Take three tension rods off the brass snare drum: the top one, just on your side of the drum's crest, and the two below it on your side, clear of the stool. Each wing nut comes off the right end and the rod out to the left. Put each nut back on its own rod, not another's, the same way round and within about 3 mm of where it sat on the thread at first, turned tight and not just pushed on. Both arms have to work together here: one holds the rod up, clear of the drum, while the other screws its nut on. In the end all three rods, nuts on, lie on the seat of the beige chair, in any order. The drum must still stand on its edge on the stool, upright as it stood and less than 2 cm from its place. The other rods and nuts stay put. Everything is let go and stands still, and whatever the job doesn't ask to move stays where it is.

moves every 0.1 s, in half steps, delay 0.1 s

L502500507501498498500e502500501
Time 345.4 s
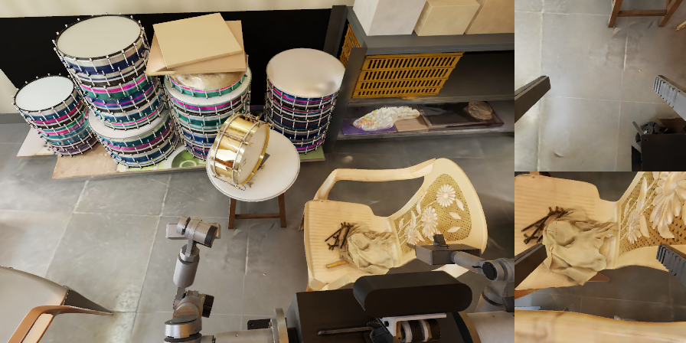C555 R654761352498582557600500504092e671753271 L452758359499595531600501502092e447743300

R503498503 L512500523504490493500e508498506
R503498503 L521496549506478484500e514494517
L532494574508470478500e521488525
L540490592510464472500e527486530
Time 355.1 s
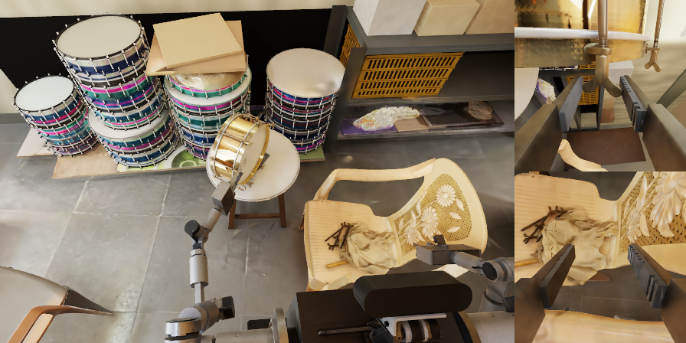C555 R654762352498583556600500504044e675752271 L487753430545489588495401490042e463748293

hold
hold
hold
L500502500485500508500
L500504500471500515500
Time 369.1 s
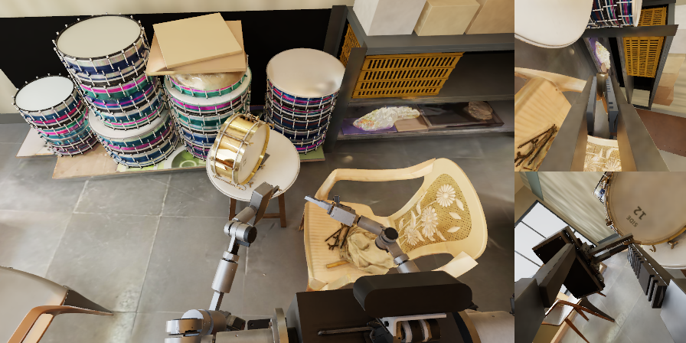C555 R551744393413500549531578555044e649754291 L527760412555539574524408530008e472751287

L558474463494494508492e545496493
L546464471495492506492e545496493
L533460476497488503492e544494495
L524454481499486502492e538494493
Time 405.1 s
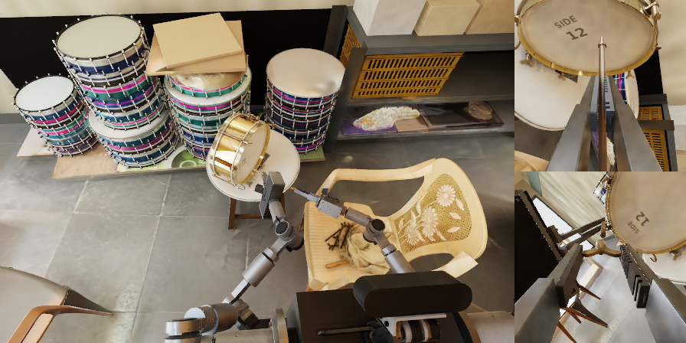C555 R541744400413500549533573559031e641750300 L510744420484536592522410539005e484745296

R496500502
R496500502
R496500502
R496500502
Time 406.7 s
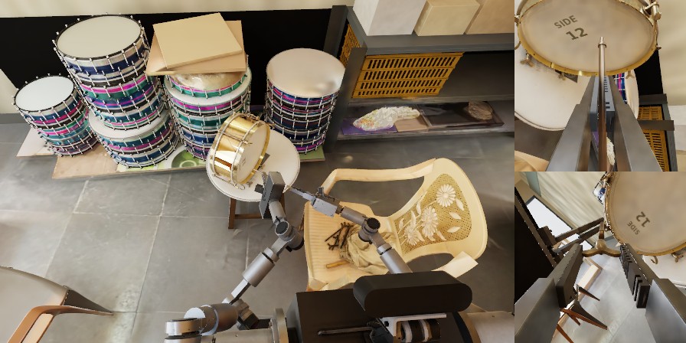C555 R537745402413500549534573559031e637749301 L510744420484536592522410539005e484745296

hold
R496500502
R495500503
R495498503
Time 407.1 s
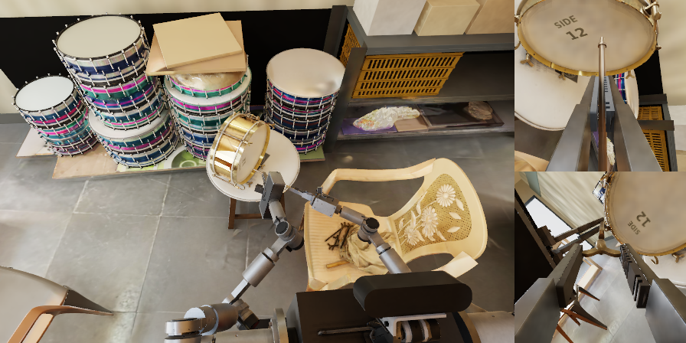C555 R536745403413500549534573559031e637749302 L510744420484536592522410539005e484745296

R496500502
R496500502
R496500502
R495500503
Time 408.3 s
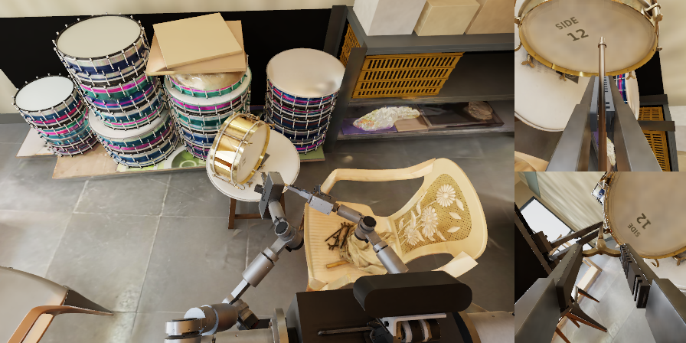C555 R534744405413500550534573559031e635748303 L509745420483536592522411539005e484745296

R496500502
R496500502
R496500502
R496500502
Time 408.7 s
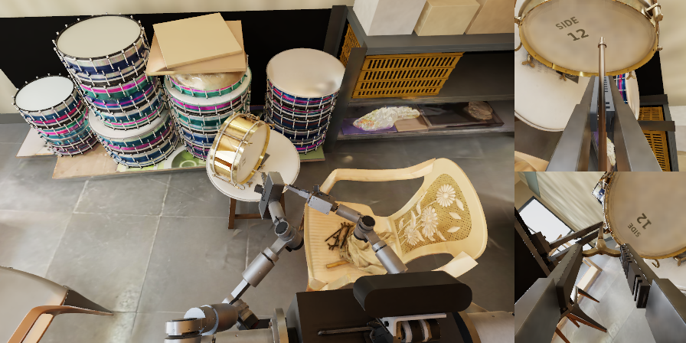C555 R534745405413500550534573559031e634748304 L509745420483536592522411539005e484745296

R495500503
R493500502
R494500500
R496500502
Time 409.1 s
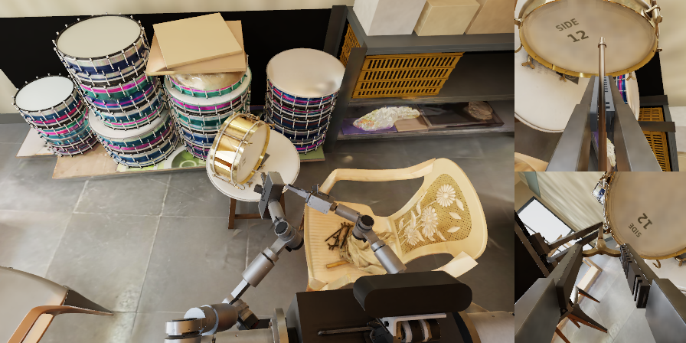C555 R533745406413500550534574559031e633747304 L509745420483536592522411539005e484745296

R496500502
R500500500
R500500500
hold
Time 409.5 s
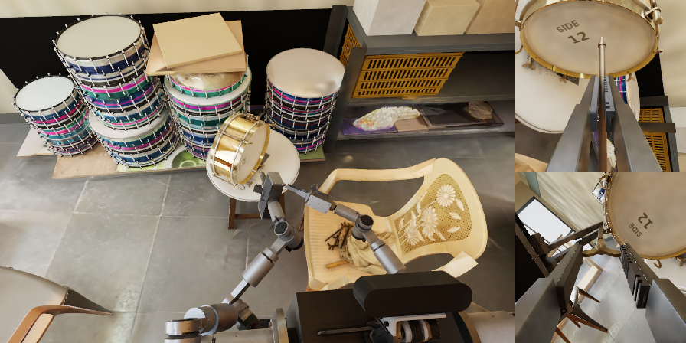C555 R532745406413500549533574559031e633747304 L508745420482536592522411539005e484745296

hold
R497500500
R496500502
R495500503
R495500503
R496500502
R497500500461500522490 L506500500
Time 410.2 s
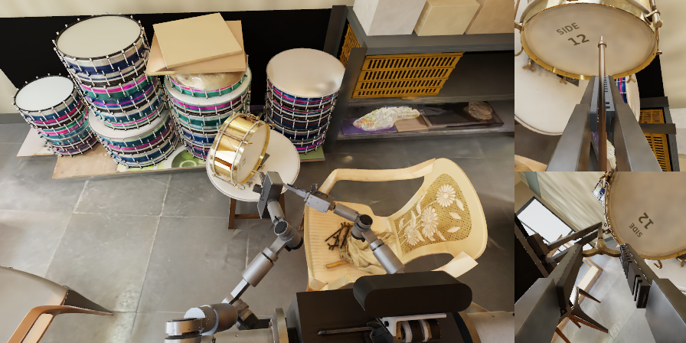C555 R532745406413500549533574559031e632747305 L507744420482536592522411539005e484745296

R497500500423500545490 L506500500
R500500500413500550490
R500500500412500551490
R498500499413500550490
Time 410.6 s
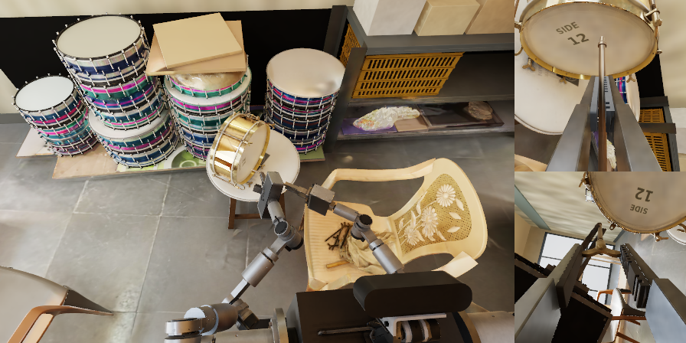C555 R532745406413500550505599509031e631746305 L508744420482535592523411539005e484745296

R498498499412500548490
R499500502413500550490
R499500502413500550490
R498500499410500550490
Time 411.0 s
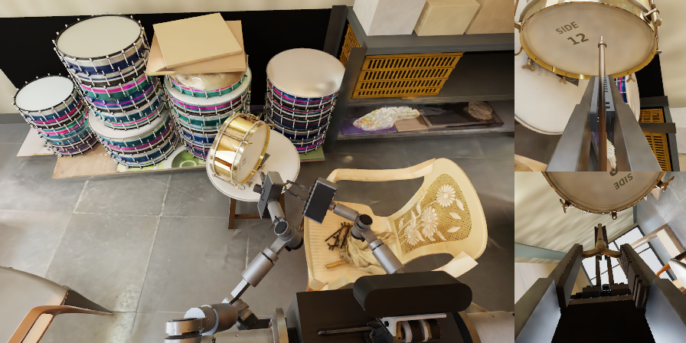C555 R532745406413501550466572439031e631746305 L508744420482535592523411539005e484745296

R498500499410500550490
R500500500412500551490
R500500500412500551490
R499500502450500528490
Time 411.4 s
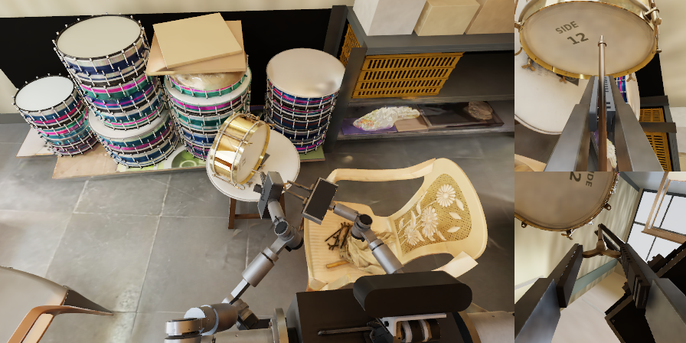C555 R531745406413501549451512414031e631746305 L508744420482535592523411539006e484745296

R497500500489500507490
hold
hold
hold
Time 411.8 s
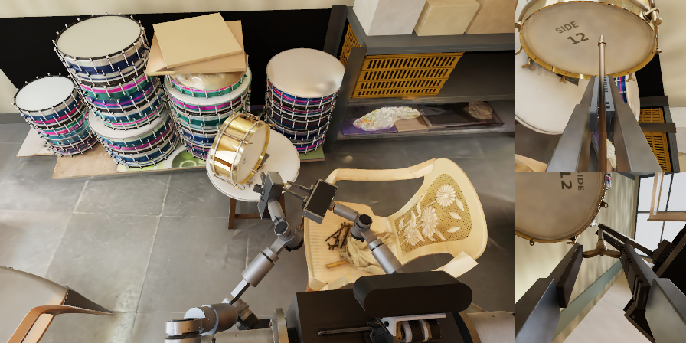C555 R531745406413501549451497413031e630746304 L508744420482535592523411539005e484745296

hold
R500500500466500518490
R500500500432500537490
R500500500425500542490
R500500500425500542490
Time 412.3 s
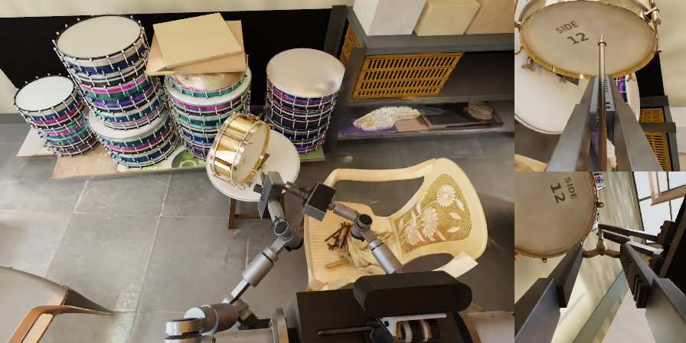C555 R531745406413501549456454423031e630746304 L508744420482535592523411539005e484745296

R500500500424500543490
R500500500424500543490
R498500499424500543490
R499500502425500542490
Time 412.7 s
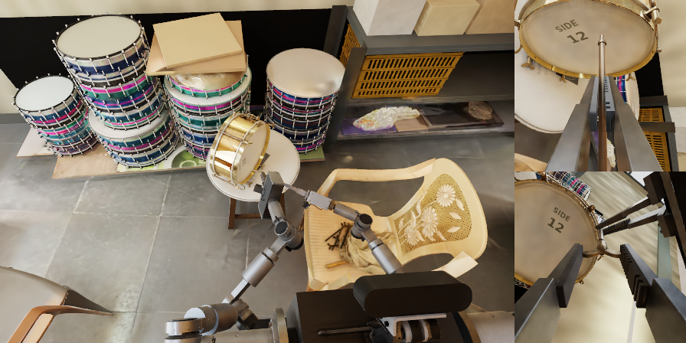C555 R531745406412501548476412458031e630746304 L509744420483536592522411539005e484745296

R499500502458500525490
R498500499490500505490
hold
hold
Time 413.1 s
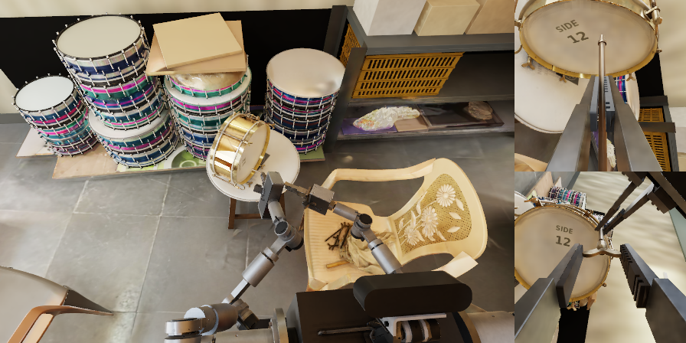C555 R531745406412501548489402482031e629746304 L508744420483536592522411539005e484745296

hold
hold
R503500500
R504500498
R504500498
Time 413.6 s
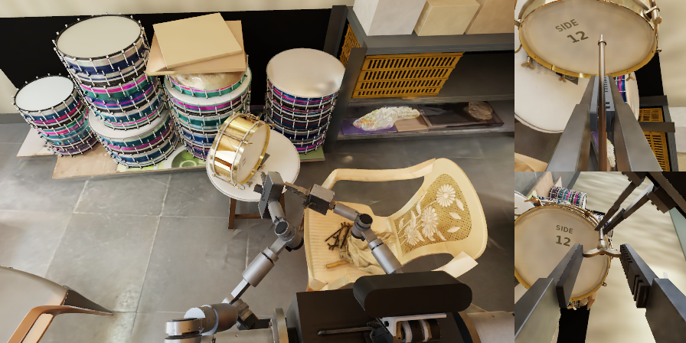C555 R531744406412501548489402482031e629746304 L509744420483535592522410539005e484745296

R504500498
R503500497
R503500497
R503500497
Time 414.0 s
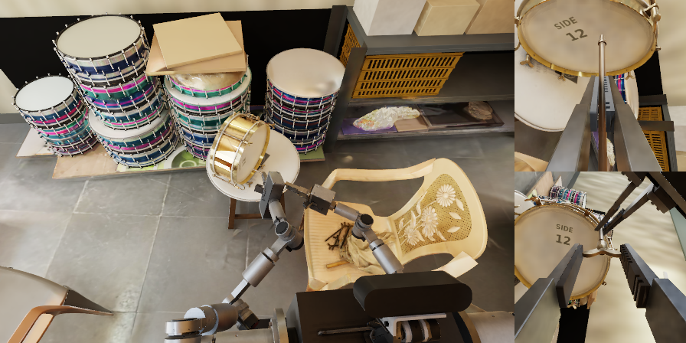C555 R532744406413501549489402482031e630746304 L510744420483535592522410538005e484745296

R504500498
R503500497e489500491
R503500497e488500490
R503502497
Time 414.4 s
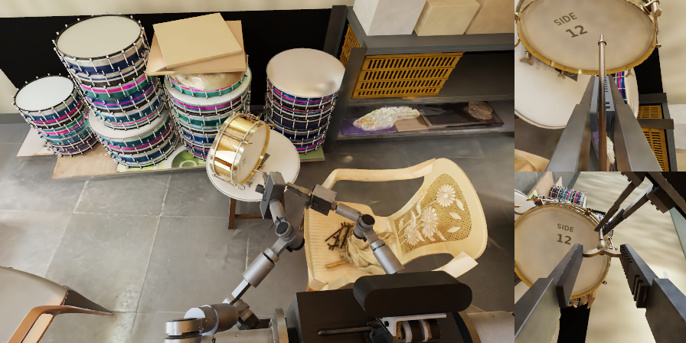C555 R533744406413501549489402482031e630747303 L511744419484536592522410539005e484745296

R504500495
hold
hold
hold
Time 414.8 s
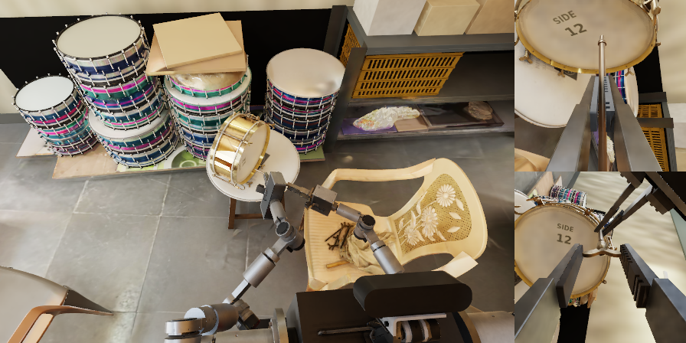C555 R534744405413501549489402482031e629747302 L511744419485536592522410538005e485745296

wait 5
R498500499500500500514
R498500499500500500513
R498500499500500500510 L494500500
hold
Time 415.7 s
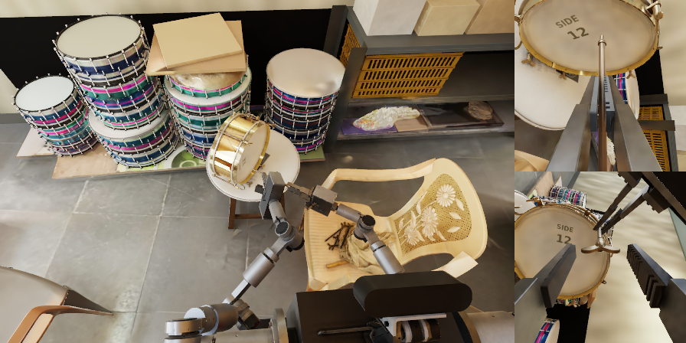C555 R533744405413501549489402482043e629747302 L510745419484536592522411539005e484745296

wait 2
R510500495
R518500491
R533468483515500492500
R545434475529500485500
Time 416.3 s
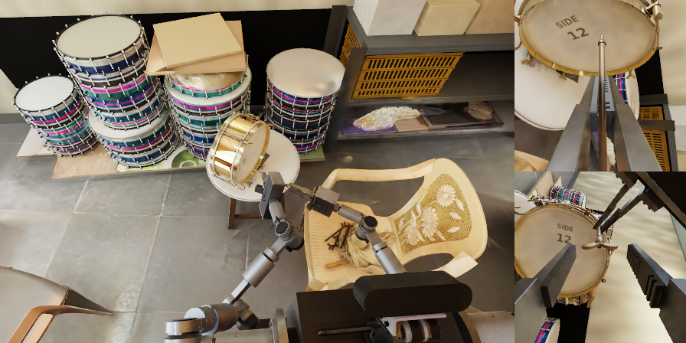C555 R536743403413501549488403480043e630748300 L510745419484536592522411539005e484745296

R549424473534500482500
R545428472532500480500
R548424475532500480500e486500486
R549424473534500482500
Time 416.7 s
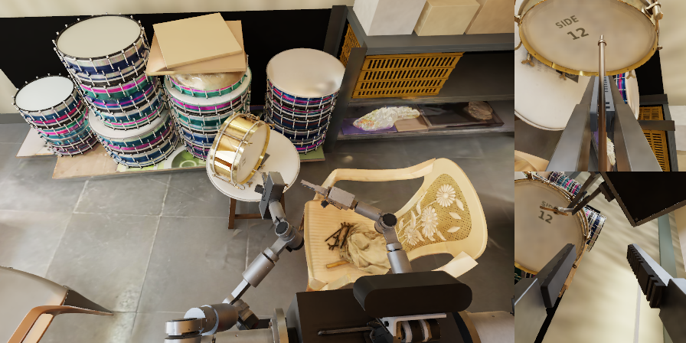C555 R546727398413501548475413458043e629749295 L510745419484536592522411539005e484745296

R529456485520500488500
R507492498505500497500e494498500
Re490498497
hold
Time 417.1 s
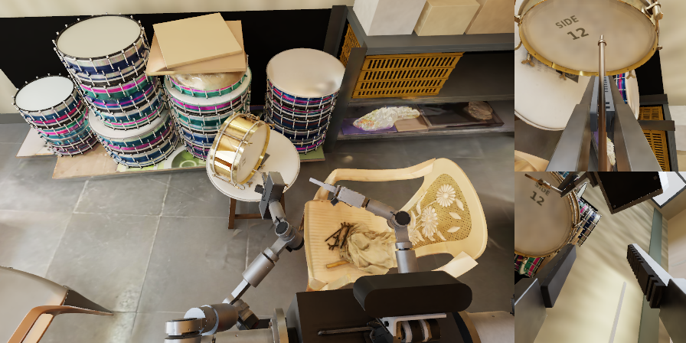C555 R551719395413501548470420448043e629749295 L510745419484536592522411539005e484745296

hold
hold
L513514498496504505495e504500498
L546550492488516514495e509502492
L588598483481532523495e514504483
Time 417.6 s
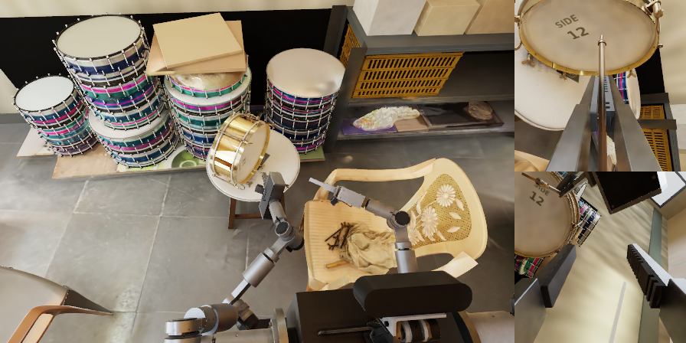C555 R551719395413501548470420448043e629749295 L512747419485537592526412540005e485746296

L625640464473546532495e519508474
L648668437471556538495e523508470
L658684409470564535495e524508463
L656688383470568532495e525508461
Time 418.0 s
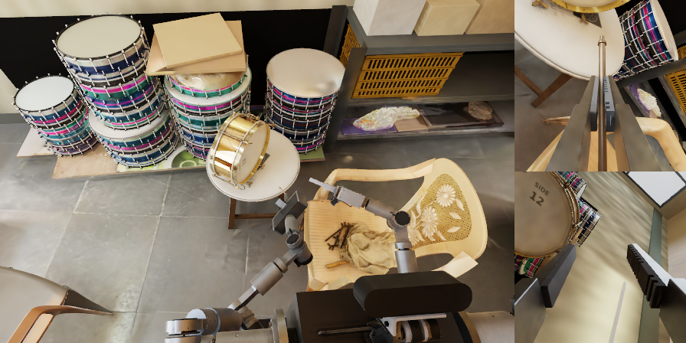C555 R551719395413501548470420448043e629749294 L539778409506553584561431539005e489747291

L645676366473568529495e525506464
L625654359478562523495e523504467
L601626368483552517495e520502470
L574590395488540511495e517500477
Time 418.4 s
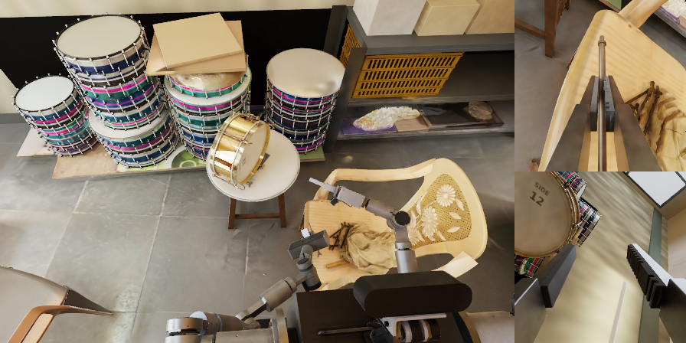C555 R551719395413501548470420448043e629749294 L568813382529571564587452513005e493748284

L543550434493522505495e509500486
L516518475497508500495e504500495
L504502495
hold
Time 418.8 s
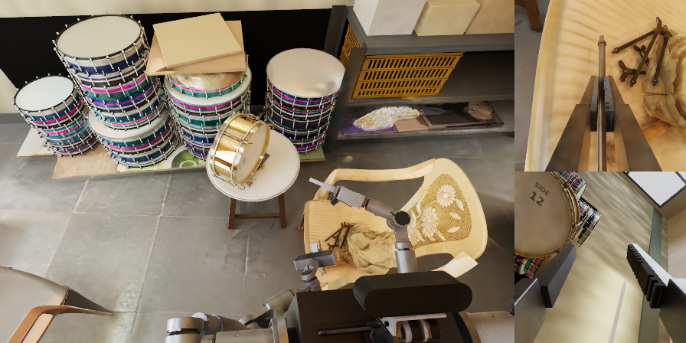C555 R551719395413501548470420448043e629749294 L576823370536575556590456502005e495748281

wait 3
L499502502
L500502503
L502502504
L502504504500502500495
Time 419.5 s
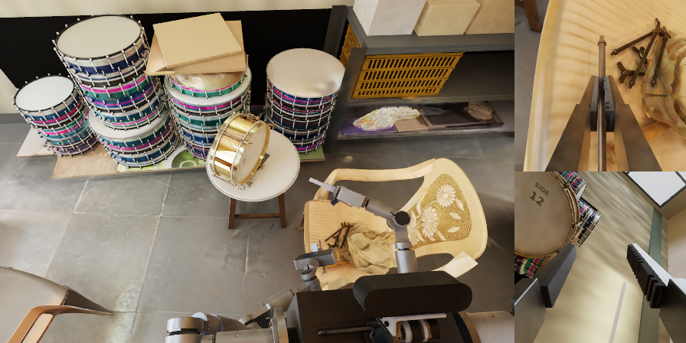C555 R551719395413501548470420448043e629749294 L576823370536575556589455502005e495748281

L502504504
L502504504
L500504503498502499495
L502502504
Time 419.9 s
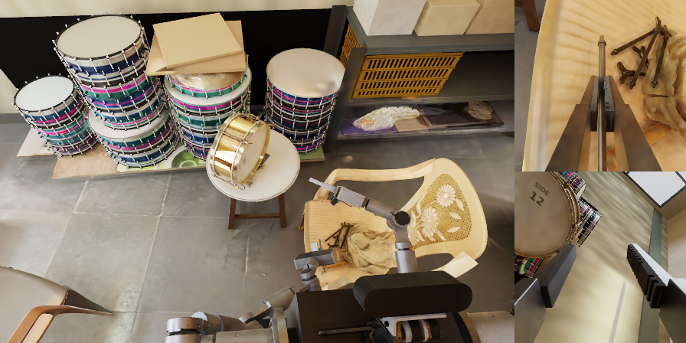C555 R551719395413501548470420448043e629749294 L577824371537575555589455501005e496748282

L502502504
L502502504
L502504504500502500495
L502504504
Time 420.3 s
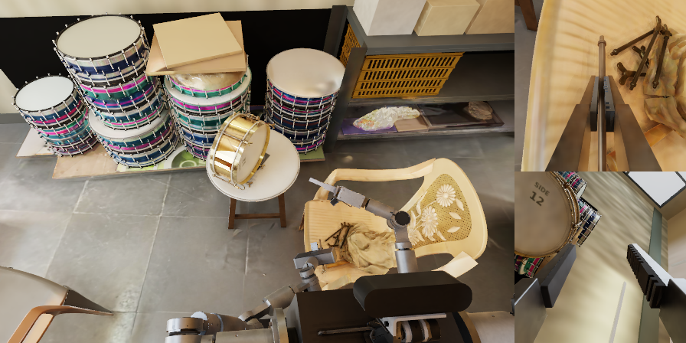C555 R551719395413501548470420448043e629749294 L577824372538575555589455500005e496747284

L500502503
L500502503498502499495
L502502504
L502504504
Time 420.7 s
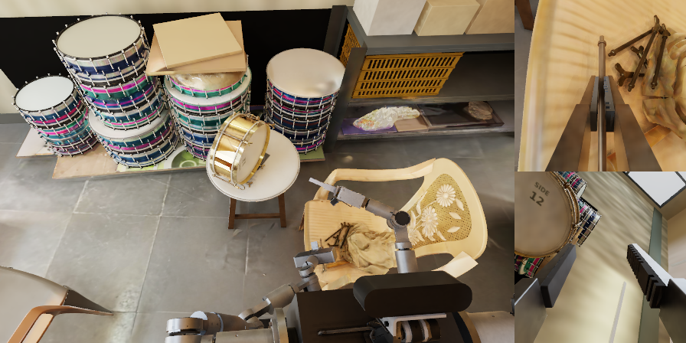C555 R551719395413501548470420448043e629749294 L577824372539575554589454499005e496747285

L502504504
L500504506500502500495
L502502504
L500504503
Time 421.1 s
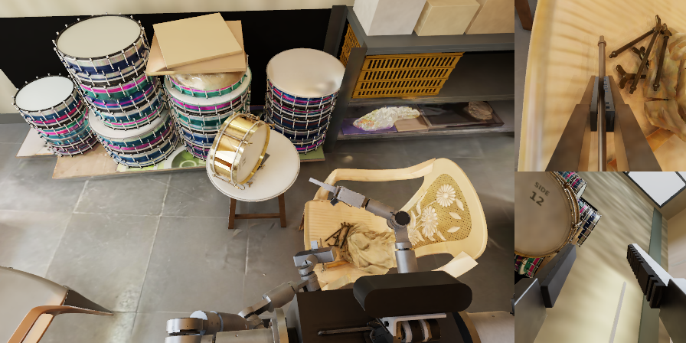C555 R551719395413501548470420448043e629749294 L577825373539575554589454499005e496746286

L500504503498502499495
L502502504
L502502504
L500504503
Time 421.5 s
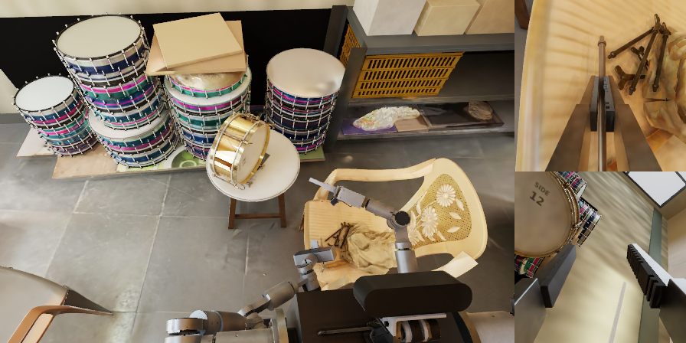C555 R551719395413501548470420448043e629749294 L578826374540575553589454498005e496746287

L500504503500502500495
L502502504
L502502504498502499495
L502504504
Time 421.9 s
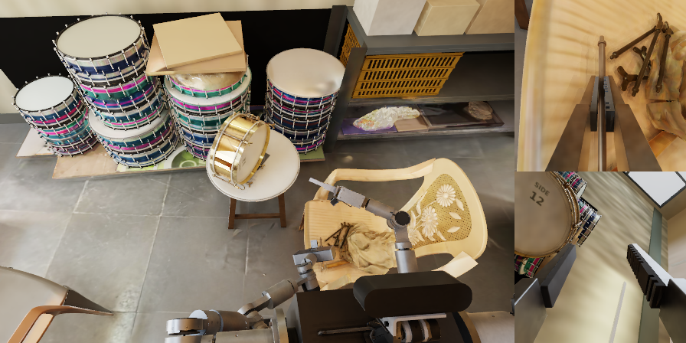C555 R551719395413501548470420448043e629749294 L578827374541575552589454497005e496745289

L500504506
L500504503500502500495
L502502504
L500502503
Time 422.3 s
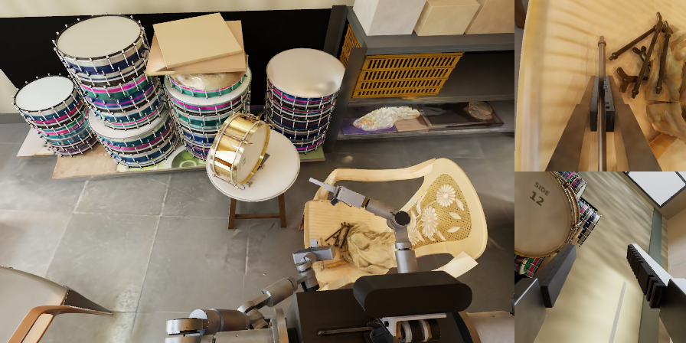C555 R551719395413501548470420448043e629749294 L578827375542575551588453496005e496744290

L500504503
L500506500
L500504500
L499504502
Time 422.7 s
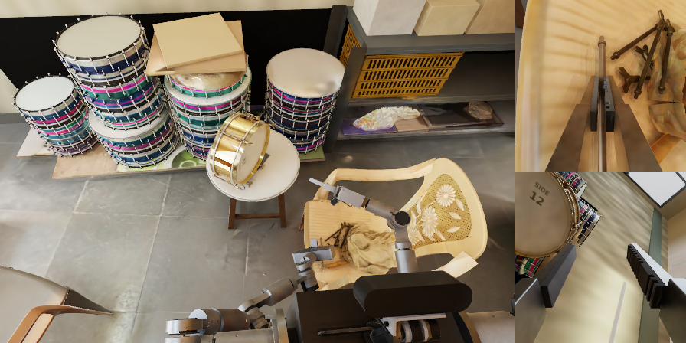C555 R551719395413501548470420448043e629749294 L578828375542575551588454496005e496744291

L500506500
hold
L500504500
L499504502
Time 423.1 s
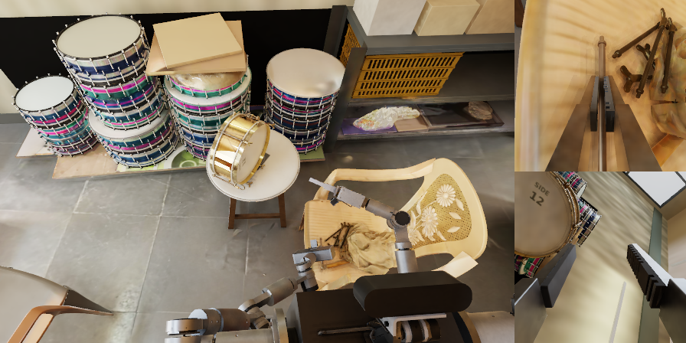C555 R551719395413501548470420448043e629749294 L578829375542575551588453496005e497744291

L499504502
L500506500
L500506500
L500504500
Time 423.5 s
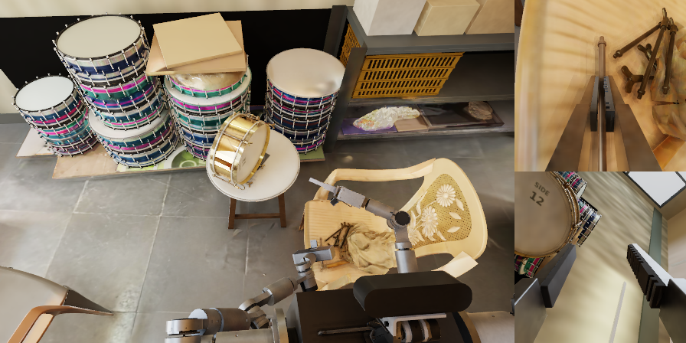C555 R551719395413501548470420448043e629749294 L579830376542575551588453496005e497743291

L500504500
L497506500
L498506499
L500506500
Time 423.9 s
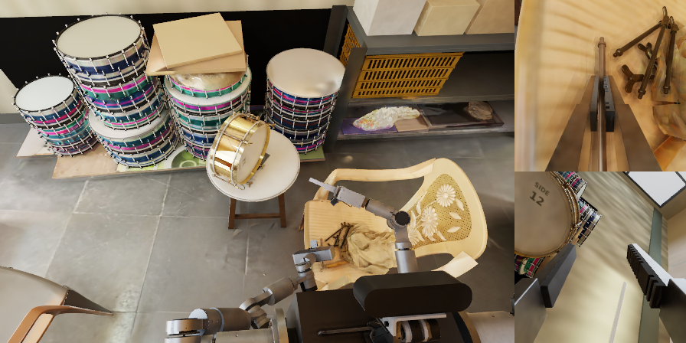C555 R551719395413501548470420448043e629749294 L579830376542575551588453496005e498743292

L500500500
L500500500
L498504499
hold
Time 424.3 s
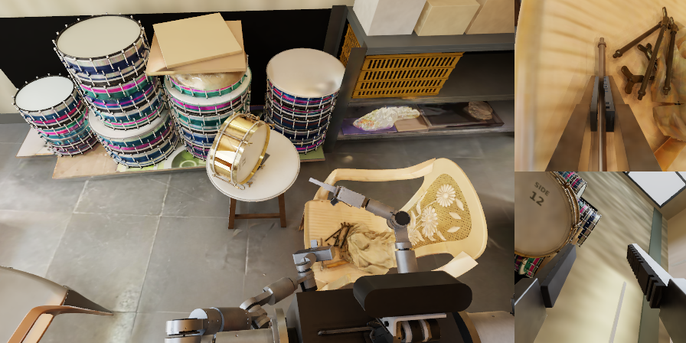C555 R551719395413501548470420448043e629749294 L579830376542575551588453496005e498743292

hold
hold
L500500500500500500514
L500500500500500500510
L500500500500500500505
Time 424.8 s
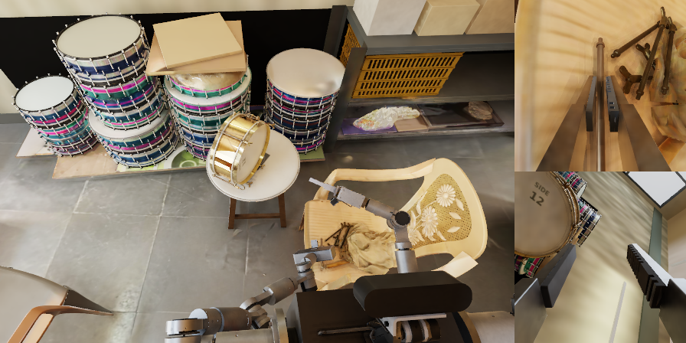C555 R551719395413501548470420448043e629749294 L580830376543574551588452496012e498743292

hold
hold
hold
hold
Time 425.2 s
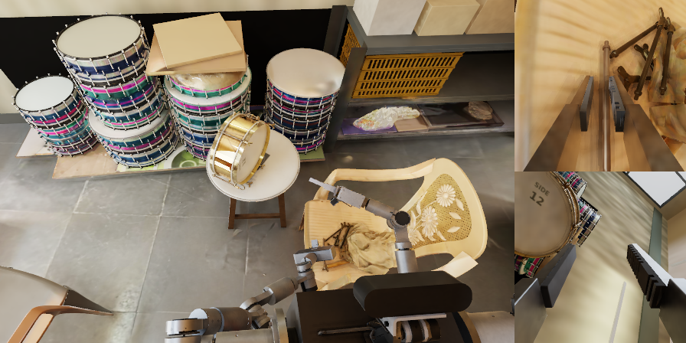C555 R551719395413501548470420448043e629749294 L580830376543574551588452496014e498743292

hold
L500496500
L500490500
L500484500
L500480500
L503472500
